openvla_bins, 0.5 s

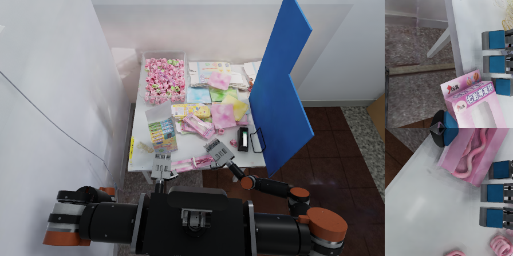R 133 195 1373, 14 39 91, 7 91 -41, 47, tips -99 -57 141, -113 -132 143, -76 -132 134, -49 -147 130. L -148 258 1333, -14 48 87, -46 -81 37, 55, tips -101 57 140, -114 138 143, -77 138 136, -47 148 130. Camera 1311, 2 -50 -86

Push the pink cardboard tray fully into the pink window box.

127 131 127 127 130 133 82 128 128 128 128 128 128 128 128 128 128 128 128 128 129 130 129 130 127 95 128 128 128 128 128 128 128 128 128 128 128 128
